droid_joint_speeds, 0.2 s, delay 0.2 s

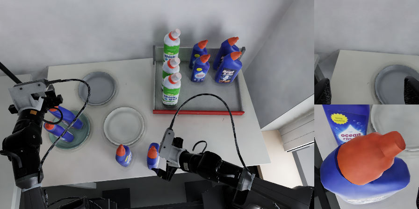R joints 58 70 -44 12 28 -15, 150 -10 178, 25 60 -76, 91 -41 -2, 93. L joints 15 63 -65 -19 31 16, 355 353 346, 87 14 -47, 16 -99 0, 65. Camera 18 12 974, 39 -3 -92, -8 -100 0

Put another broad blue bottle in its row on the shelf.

[0.00, 0.12, 0.08, 0.13, -0.21, -0.16, 0.00, 0.00, 0.00, 0.00, 0.00, 0.00, 0.00, 0.29]
